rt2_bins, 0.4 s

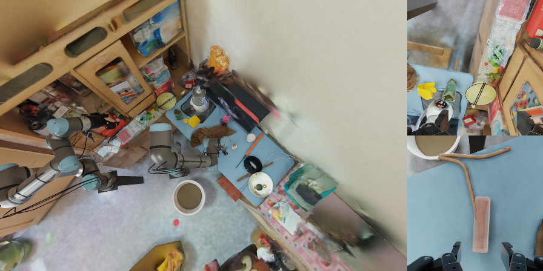R 88 -722 78, 2 -3 -100, 97 24 1, 55. L 336 -24 499, 38 -39 -84, 71 70 0, 87. Camera -124 -517 1425, 26 -5 -96, -19 -98 0

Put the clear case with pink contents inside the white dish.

0 126 137 116 127 126 126 95 128 128 128 128 128 128 0
